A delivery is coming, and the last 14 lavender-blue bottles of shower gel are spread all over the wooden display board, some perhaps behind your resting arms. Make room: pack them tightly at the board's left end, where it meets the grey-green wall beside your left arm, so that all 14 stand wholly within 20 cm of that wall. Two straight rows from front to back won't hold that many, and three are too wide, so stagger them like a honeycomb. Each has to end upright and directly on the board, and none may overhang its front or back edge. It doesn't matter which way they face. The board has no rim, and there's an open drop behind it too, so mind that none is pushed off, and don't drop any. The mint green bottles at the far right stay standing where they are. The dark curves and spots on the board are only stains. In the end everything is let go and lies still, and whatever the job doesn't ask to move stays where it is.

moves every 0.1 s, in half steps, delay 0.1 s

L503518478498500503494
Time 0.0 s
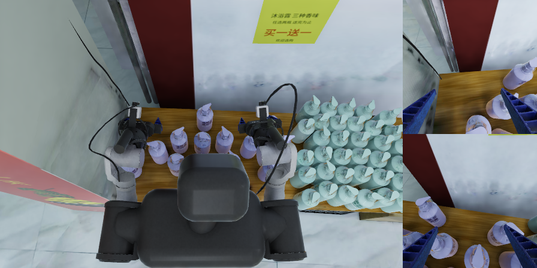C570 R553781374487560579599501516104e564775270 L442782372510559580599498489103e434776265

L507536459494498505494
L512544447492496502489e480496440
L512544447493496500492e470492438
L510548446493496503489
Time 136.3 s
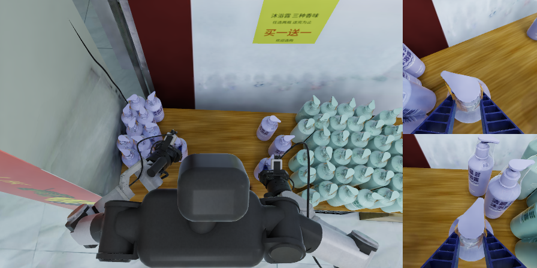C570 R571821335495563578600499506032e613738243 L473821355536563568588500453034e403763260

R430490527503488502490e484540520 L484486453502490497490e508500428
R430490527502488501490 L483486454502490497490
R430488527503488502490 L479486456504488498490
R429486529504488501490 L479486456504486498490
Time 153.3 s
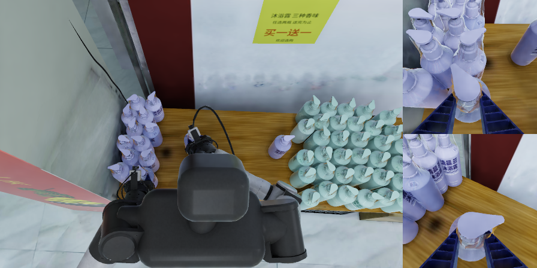C570 R486822365459563566585500552034e569770286 L436822321500563578600500499033e410747214

R474492499502494501490 L490492510
R476490500501494503490 L492492512
R479490502502494504490e500494517 L493492510
R482490505503496502490 L495490511
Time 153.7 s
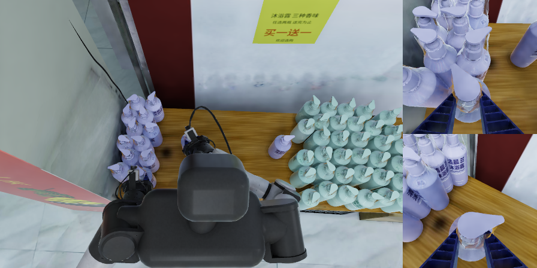C570 R483823364457563564583500556034e568770288 L434822322499563578600500501033e410746214

R482492502503496502490 L495492511503498499490
R480492501503494502490 L495492511
R484490501 L498492511
R489488502 L499490509
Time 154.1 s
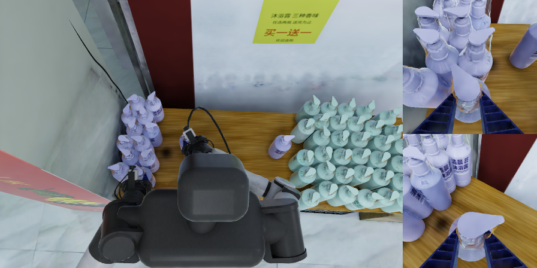C570 R481823364455563564582500558034e568769289 L433822322499563578600500501033e409746215

R491488503 L499490509
R491488503 L499490509
R492488504 L500490510
R492488504 L503492507
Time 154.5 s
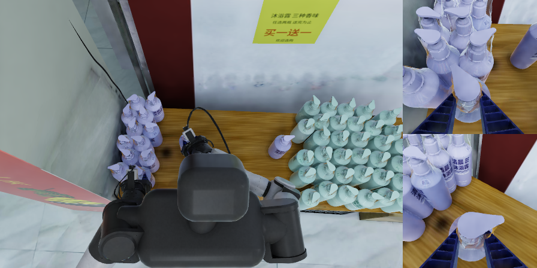C570 R481823364455563563581500558034e568769289 L432822322499563578600500502033e409746215

R492488504 L502494504
R495492504
R496494502
hold
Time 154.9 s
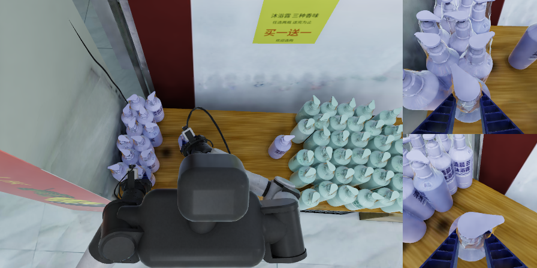C570 R480822364454562564581500559034e568769289 L433821323499562578600500501033e409747215

hold
hold
hold
R489504498 L488502506
R479506495 L480502511
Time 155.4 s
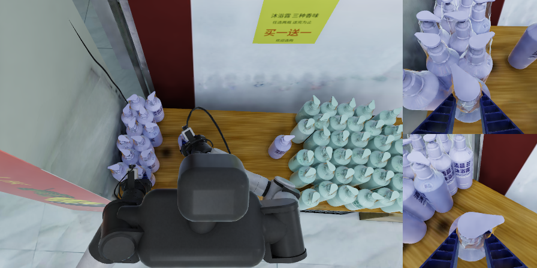C570 R479821364454561564581500559034e568769290 L433821323499562578600500501033e409747215

R477508491 L478504511
R487508494 L487504505
R492510497 L489506505
R492510497 L489508505
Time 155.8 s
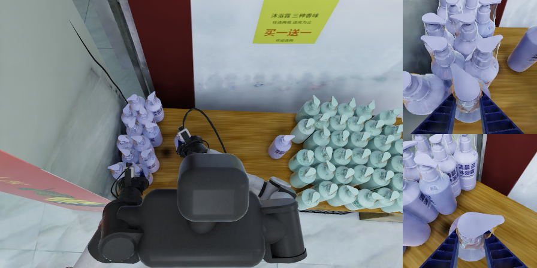C570 R475822364454561564581500559034e564770290 L429822325499562578600500501033e406746217

R489508495e499494512 L487506505
R489506495e500494514 L488506504
R496506499 L491506503
R498512499 L493508503
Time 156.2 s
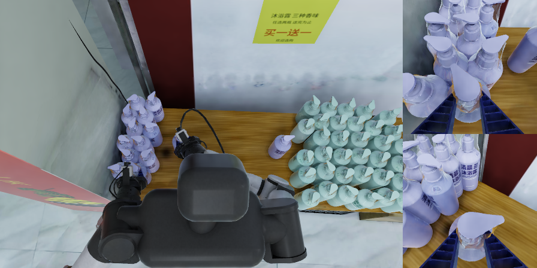C570 R473823363454561564581500559034e563769291 L427822326499562578600500501033e405746218

R497512498 L495508504
R498508496 L497508501
R499506497 L498504499
R499506497
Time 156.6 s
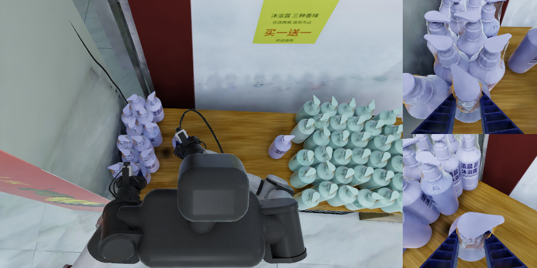C570 R473824363454561564581500559034e563769291 L427823326499562578600500501033e405747218

R501506496e505496506
R502504497e505496506
R503504499
hold
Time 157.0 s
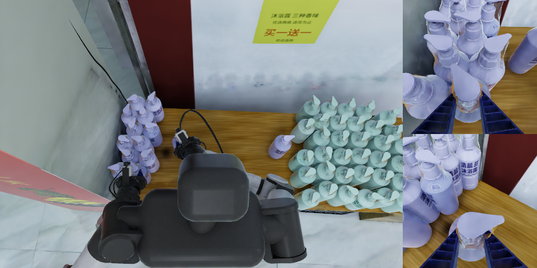C570 R473824363454561564581500559034e563769292 L427823326499562578600500501033e405747218

hold
hold
hold
hold
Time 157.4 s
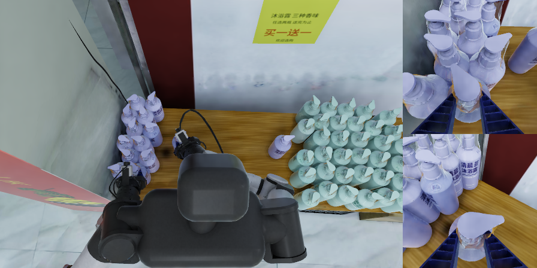C570 R473824363454562564581500559034e563769292 L427823326499562578600500501033e405747218

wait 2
R500500500502500501521 L500500500500500500521
R500500500502500501521 L500500500500500500521
R501502498500500500517 L500500500500500500517
R505508496 L498506496
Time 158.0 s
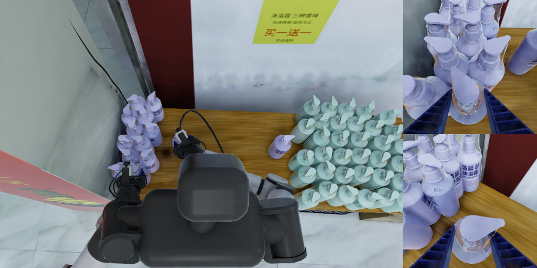C570 R472823363453560565581500559052e563769292 L427823327499561579600500501052e405747218

R505506496 L498506496
R504506498 L498504496
R501504498
R516484480 L499492487
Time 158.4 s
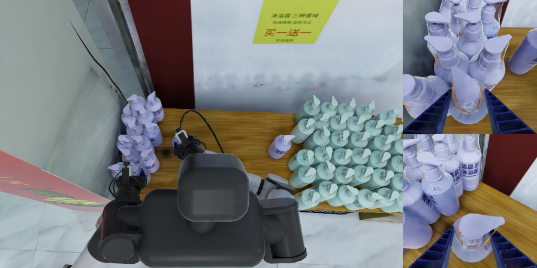C570 R472824363453561564581500559053e564769291 L427823327499562579600500501053e405746218

R530466460 L500484476
R518472471 L501486484
R513462477501506503500 L500484483
R524446475500514500500 L499476477
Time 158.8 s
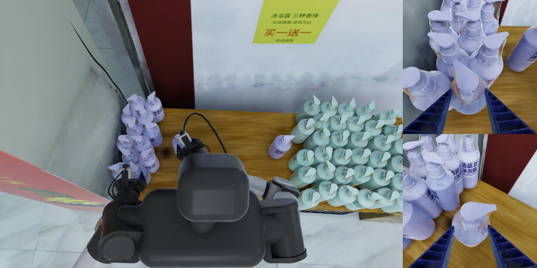C570 R477819358454561565582500558053e568770289 L427821323499562578600500501053e406743215

R523442474499514502500 L500476476
R539458486501518503500 L501464474500502500500
R559474495502524501500 L502450470500504500500
R541492497500514500500 L501468481
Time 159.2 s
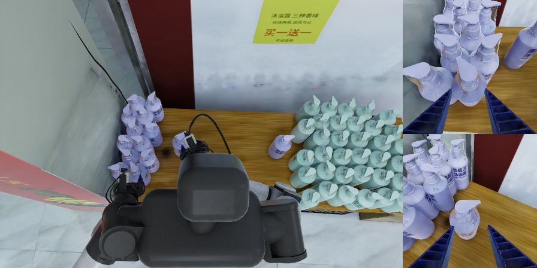C570 R485809354463561570588500547053e570771284 L427815317500562578600500500053e405737211

R538496497499514502500 L513478502500506500500
R559496499500522500500 L526474515500508500500
R570500497500526500500 L536478522502508501500
R570500497499526502500 L536490522500508500500
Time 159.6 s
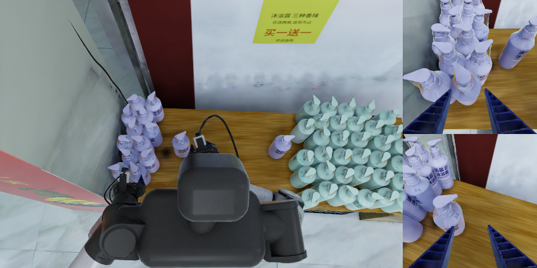C570 R498809353475561575595500532053e573772278 L431809318503562578600501496053e402734212

R571502496500526500500 L536496522501508498500
R570500497500524500500 L535496524501508498500e497530522
R571502496499524502505 L535500524500506500500
R573498500500526500505 L535498524502506501500
